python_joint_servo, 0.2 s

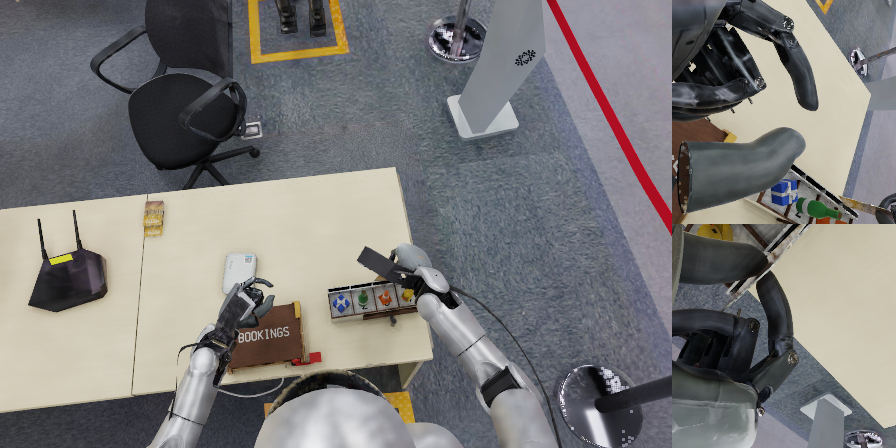R joints -35 -15 39 -76 21 16 38, 496 -155 144, -18 41 -90, 97 20 -10, 0, tips -23 156 33, -7 149 78, -19 120 31, -40 123 35, -59 115 34. L joints -10 15 -24 -93 20 -3 4, 419 139 246, 13 -99 -9, -99 -14 6, 20, tips 44 -120 83, 40 -148 118, 16 -111 61, -1 -116 67, -23 -112 66. Camera 35 -6 1305, 46 -1 -89, -6 -100 -2
right.servo_j([-0.617, -0.264, 0.688, -1.323, 0.368, 0.278, 0.662])
right.gripper.move(0.000)
right.move_thumb(-0.023, 0.156, 0.033)
right.move_index(-0.007, 0.149, 0.078)
right.move_middle(-0.019, 0.120, 0.031)
right.move_ring(-0.040, 0.123, 0.035)
right.move_little(-0.059, 0.115, 0.034)
left.servo_j([-0.183, 0.257, -0.418, -1.621, 0.354, -0.060, 0.076])
left.gripper.move(0.020)
left.move_thumb(0.044, -0.120, 0.083)
left.move_index(0.040, -0.148, 0.118)
left.move_middle(0.016, -0.111, 0.061)
left.move_ring(-0.001, -0.116, 0.067)
left.move_little(-0.023, -0.112, 0.066)

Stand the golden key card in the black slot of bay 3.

right.servo_j([-0.617, -0.264, 0.697, -1.314, 0.380, 0.278, 0.656])
left.gripper.move(0.025)
left.move_thumb(0.045, -0.120, 0.083)
left.move_index(0.040, -0.147, 0.118)
